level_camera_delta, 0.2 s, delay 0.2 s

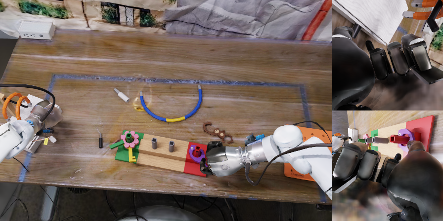R 143 998 422, -27 77 58, 90 0 43, 26, tips 0 -144 243, -1 -180 244, 9 -146 145, 33 -145 138, 48 -147 128. L -426 1041 556, -47 86 19, 38 0 93, 32, tips -38 148 232, -37 189 232, -13 155 133, 7 158 128, 24 168 121. Camera 1105, 0 86 52, 100 0 0

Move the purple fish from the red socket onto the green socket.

R495510487500493499498t500500500i500500500 L505499500500501499503i500500500m500500500
